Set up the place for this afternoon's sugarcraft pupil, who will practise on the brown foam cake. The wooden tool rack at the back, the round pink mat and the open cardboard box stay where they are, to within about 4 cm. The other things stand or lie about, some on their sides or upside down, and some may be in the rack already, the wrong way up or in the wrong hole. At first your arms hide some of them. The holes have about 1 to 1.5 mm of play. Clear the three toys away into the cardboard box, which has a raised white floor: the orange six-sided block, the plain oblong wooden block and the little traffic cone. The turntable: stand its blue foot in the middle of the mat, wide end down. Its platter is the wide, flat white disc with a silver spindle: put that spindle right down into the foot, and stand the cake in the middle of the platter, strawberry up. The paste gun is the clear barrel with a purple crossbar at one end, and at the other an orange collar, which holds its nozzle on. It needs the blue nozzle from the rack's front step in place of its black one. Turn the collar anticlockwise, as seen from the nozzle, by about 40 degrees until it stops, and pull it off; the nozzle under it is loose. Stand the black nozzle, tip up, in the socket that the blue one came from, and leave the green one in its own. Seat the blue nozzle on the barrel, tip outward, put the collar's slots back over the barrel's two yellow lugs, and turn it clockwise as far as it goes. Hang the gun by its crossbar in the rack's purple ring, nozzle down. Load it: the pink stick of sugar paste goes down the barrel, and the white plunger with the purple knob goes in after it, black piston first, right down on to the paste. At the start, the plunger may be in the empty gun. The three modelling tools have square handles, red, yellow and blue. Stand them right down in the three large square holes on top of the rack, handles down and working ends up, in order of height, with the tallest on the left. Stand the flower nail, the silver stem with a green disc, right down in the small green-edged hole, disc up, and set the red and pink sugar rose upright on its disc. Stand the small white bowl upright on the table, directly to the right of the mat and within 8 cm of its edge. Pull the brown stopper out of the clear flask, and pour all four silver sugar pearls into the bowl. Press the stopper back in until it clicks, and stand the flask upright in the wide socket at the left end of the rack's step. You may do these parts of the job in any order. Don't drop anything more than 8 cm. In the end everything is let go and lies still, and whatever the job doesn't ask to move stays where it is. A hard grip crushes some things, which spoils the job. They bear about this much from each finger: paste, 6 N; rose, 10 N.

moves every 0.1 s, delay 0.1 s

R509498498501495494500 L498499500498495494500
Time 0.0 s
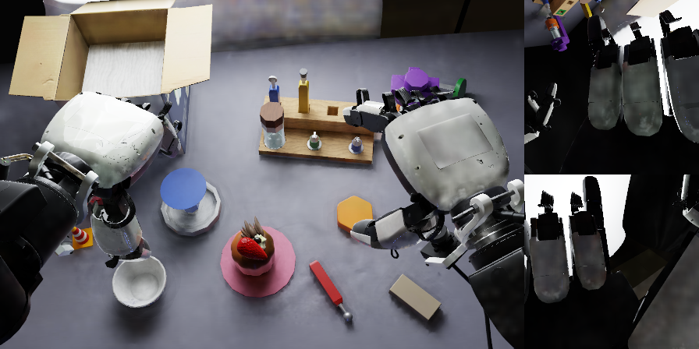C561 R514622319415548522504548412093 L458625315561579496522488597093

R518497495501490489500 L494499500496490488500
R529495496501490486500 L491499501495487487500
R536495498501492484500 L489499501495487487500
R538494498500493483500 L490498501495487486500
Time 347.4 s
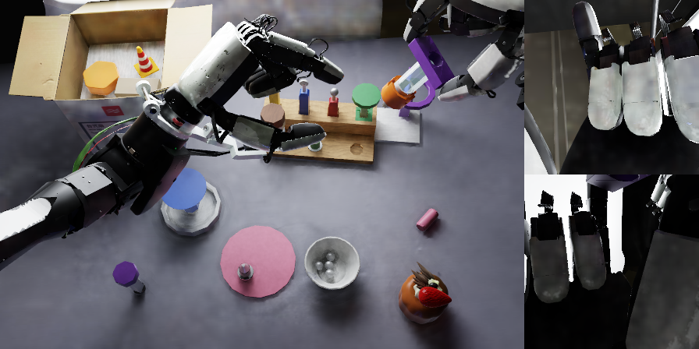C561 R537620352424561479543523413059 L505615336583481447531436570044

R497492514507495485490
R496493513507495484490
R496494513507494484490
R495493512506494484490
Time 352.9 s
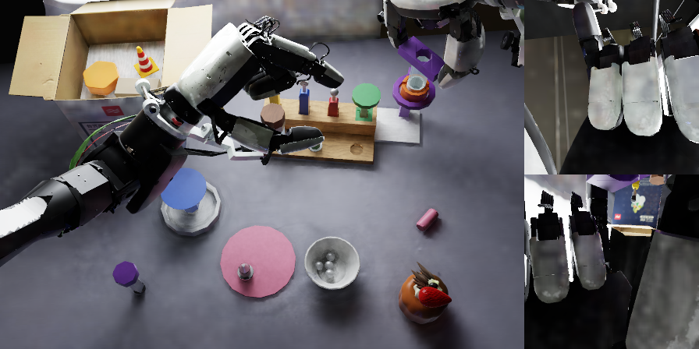C561 R537631362461587470561500421059 L504617335583488446536438570044

R502520500 L493509493503501519500
R501519499 L494510492503502519496
R501519499 L495510492504502519500
R502519500 L495510492505501519500
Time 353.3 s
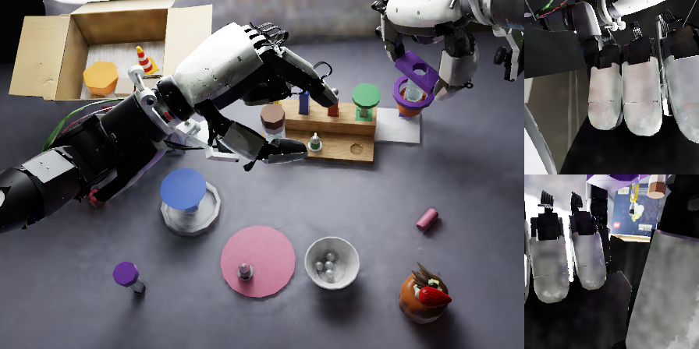C561 R537638362462587470561500421059 L502621333582512444553446565044

R502519500 L494510491505500518500
R502517500 L495510491506500518500
R501515499 L495510491507501518500
R501509500500500499520 L496510490507501518495
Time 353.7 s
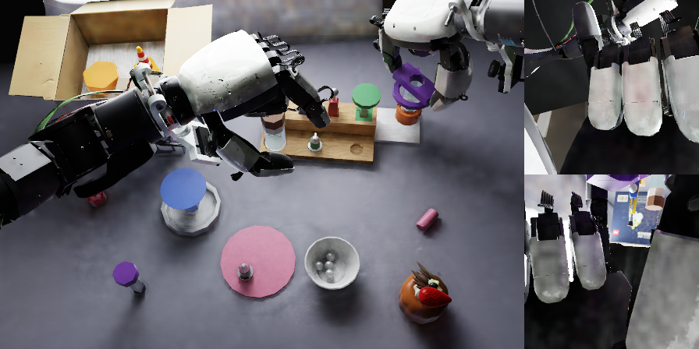C561 R537644362462587470561500421059 L499626330575538446566456561044

R501504500500500500520 L495510491508500518495
R501502500500500500514 L495510491509500518495
R501502499500500499509 L496510490509501517500
R501502499500500499506 L496510490510501517500
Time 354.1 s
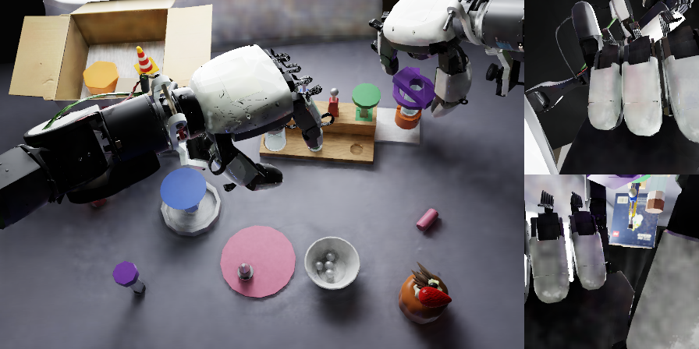C561 R537645362461587470561500421068 L496630327563561452576467556040

R501501500500500500505 L497510490510501516500
R500494499 L497510490510501516495
R499488498 L497510490511501516495
R499480499 L497511489511501516495
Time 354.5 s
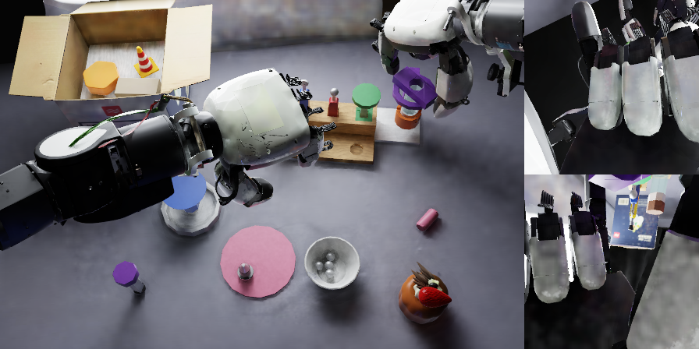C561 R537644362462588470560499420070 L494635325546580462583477551037

R498475500 L497511488511501515500
R499483501 L497511489512502515500
R500492501 L498512488511502515500
L497512488512502515494
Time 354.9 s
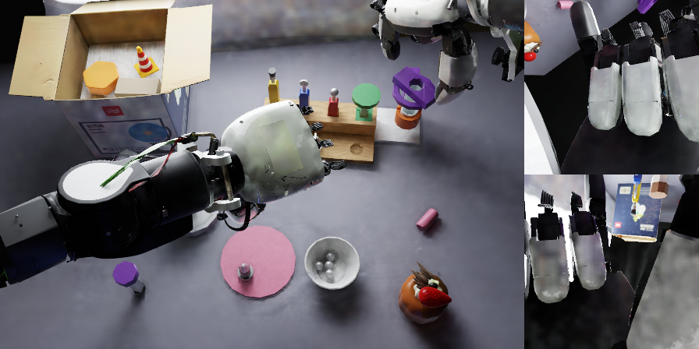C561 R537637363461587471560500420070 L491639322527594477588486546034

L497512488512502514494
L498513488513503514495
L498513488514503514500
L498513487514502513500
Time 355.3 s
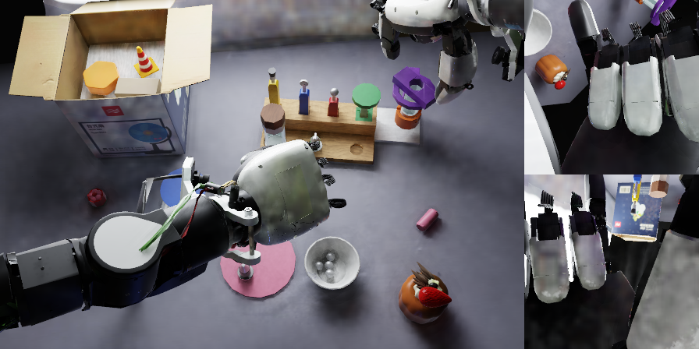C561 R537637362461587471561500420070 L488644319507600495590496543030

L497514487514503513500
L497515486514503512500
L496516486514502512500
L496517485515502511500
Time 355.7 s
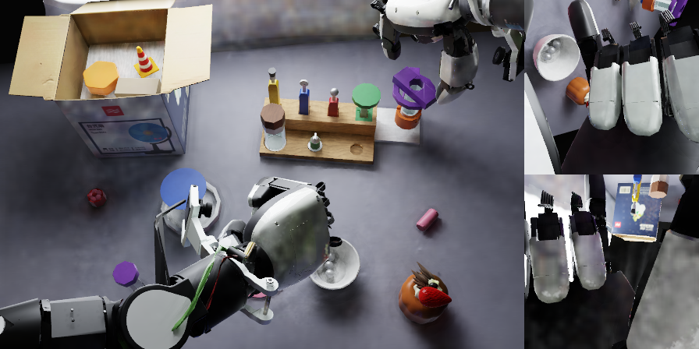C561 R537637362461587471561500420070 L485649316489598516591503541029

L496518485516502509500
L495517486515502507500
L496515488513501505500
L496512491511500504500
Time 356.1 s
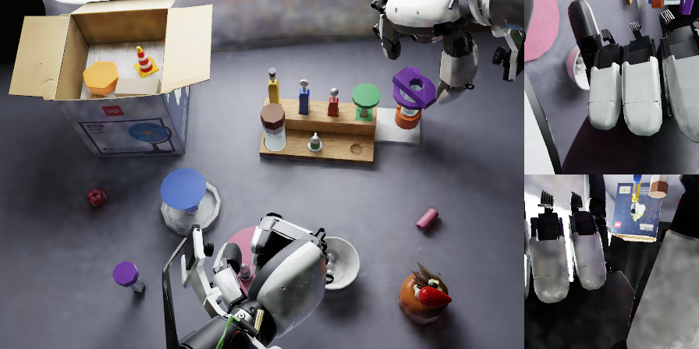C561 R537637362461587471561500420070 L483655311479590537592505540029

L498508495507500502500
L499507495506500501500
L498505496507499501500
L498507495506499501500
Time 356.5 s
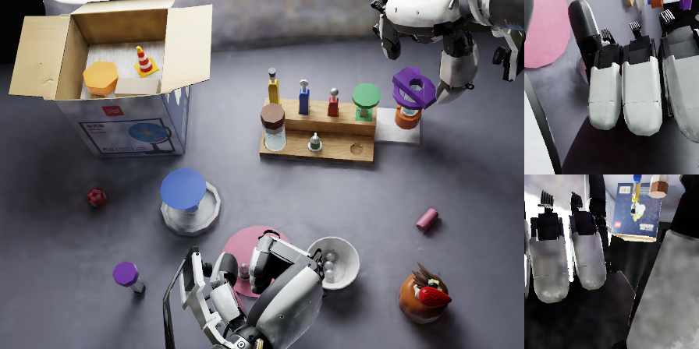C561 R537637362461587471561500420070 L481658309476585547591503540029

L498507495506500500500
L498507496507500500500
L498507496506500501500
L500505497
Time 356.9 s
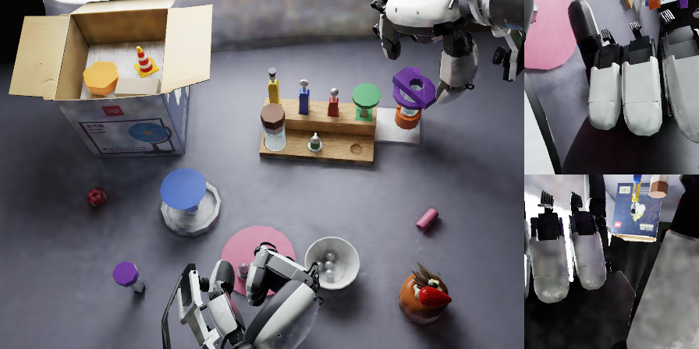C561 R537637362461587471561500420070 L480660308475580554591500541029

hold
hold
hold
hold
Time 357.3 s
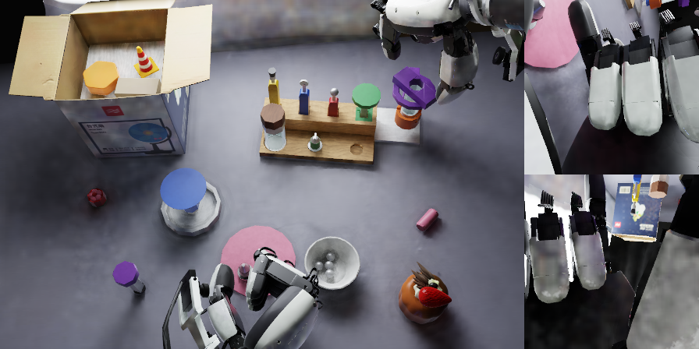C561 R537637362461587471561500420070 L480661307475579556591500541029

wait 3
L499506501
L499513502
L498519502
L498519501
L499512501
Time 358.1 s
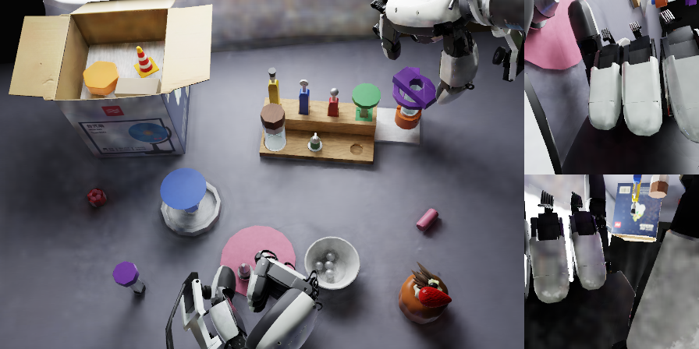C561 R537637362461587471561500420070 L480666308475579556591500540029

L499506501
L500504500
L500503500499500499478
L500502499499500499478
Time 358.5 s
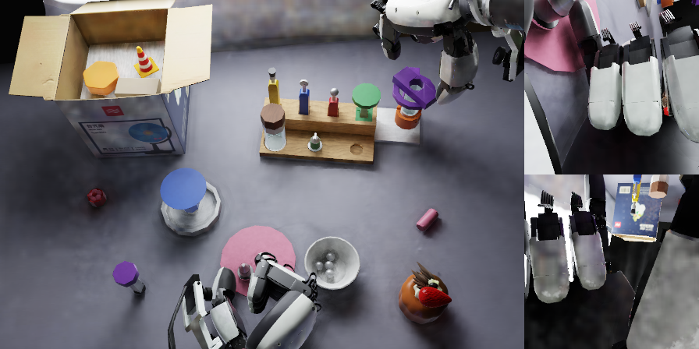C561 R537637362461587471561500420070 L479668308475579556591500541025

L499501500500500500487
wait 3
L499497500
L499493501
L500486501
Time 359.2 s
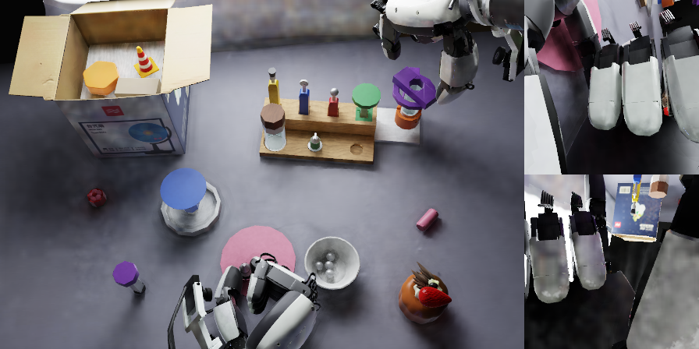C561 R537637362461587471561500420070 L479668308476579556591500540013

L500480501
L500485500
L500494499
hold
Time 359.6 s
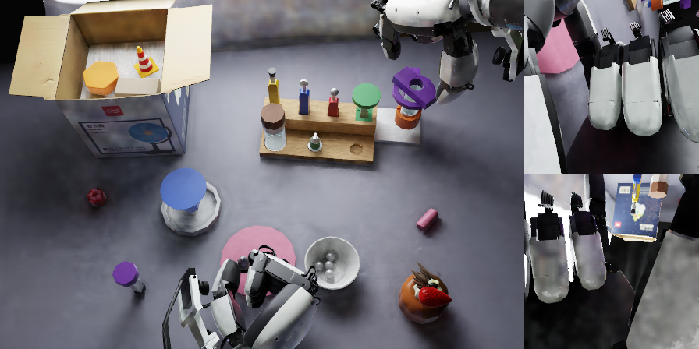C561 R537637362461587471561500420070 L479663308476579556591499540013

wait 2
R497484491 L511487513498500500491
R493468482 L522475526
R490460480 L528470532499501499491
R489462482502498502500 L525478529
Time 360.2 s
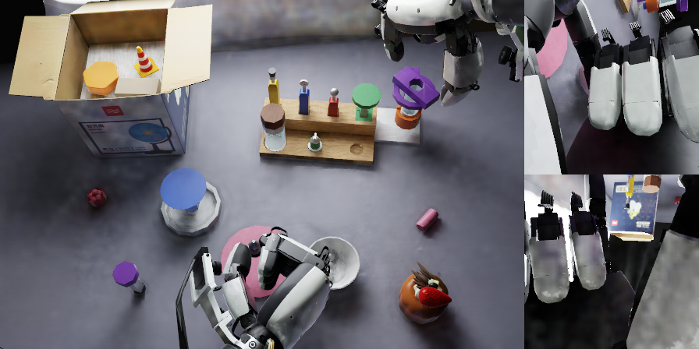C561 R536631358462588470560498420070 L485658314475580554591501541013

R493469484 L521486524497501499491
R496481490 L521489526497500499491
R498492496 L524491529
L524493528498501499491
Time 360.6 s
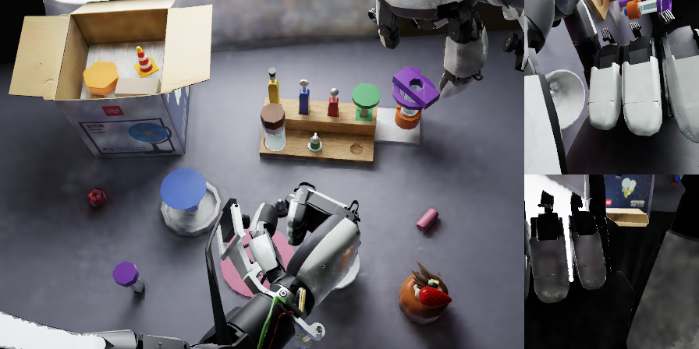C561 R533621353461587471561500421071 L493652324476582552592502540013

L524498528497501500491
L524500529
L524502528498500500491
L524506528498500499491
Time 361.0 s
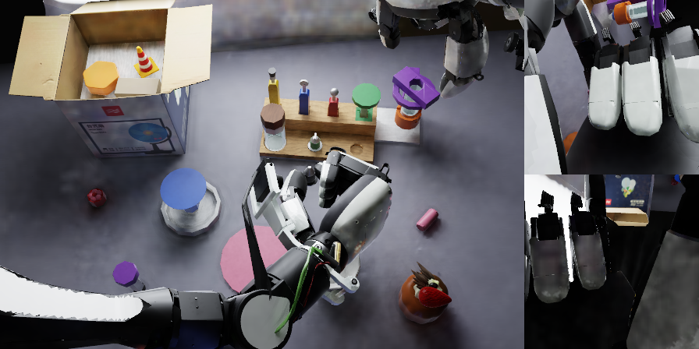C561 R533621353461587471561500421071 L502651334476584549592503539013

L524509529497500499491
L522511528
L520512525498500500491
L517513521
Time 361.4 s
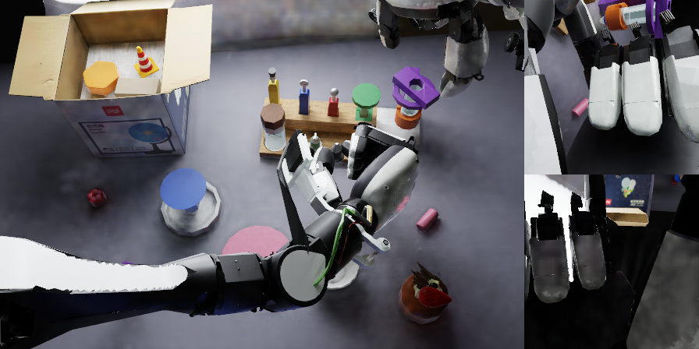C561 R533621353461587471561500421071 L511655344477586546592504539013

L514511518
L511509515499500501491
L509506512
L507504509
